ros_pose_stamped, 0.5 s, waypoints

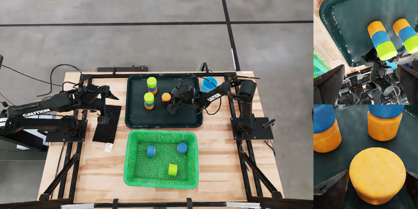R 199 -52 30, 36 75 -56, 90 -44 -1, 61. L 81 207 193, 21 -69 -69, 95 -1 31, 61. Camera -301 4 1036, 42 1 -91, -1 -100 -1
right_pose: {position: {x: 0.1994, y: -0.0520, z: 0.0300}, orientation: {x: -0.750, y: -0.467, z: -0.396, w: 0.251}}
right_gripper: {position: 0.0610}
left_pose: {position: {x: 0.0808, y: 0.2070, z: 0.1927}, orientation: {x: 0.694, y: 0.602, z: -0.158, w: 0.361}}
left_gripper: {position: 0.0611}

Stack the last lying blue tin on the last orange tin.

right_pose: {position: {x: 0.1954, y: -0.0592, z: 0.0659}, orientation: {x: -0.780, y: -0.485, z: -0.333, w: 0.212}}
right_gripper: {position: 0.0621}
left_pose: {position: {x: 0.0808, y: 0.2069, z: 0.1929}, orientation: {x: 0.694, y: 0.602, z: -0.159, w: 0.361}}
left_gripper: {position: 0.0622}
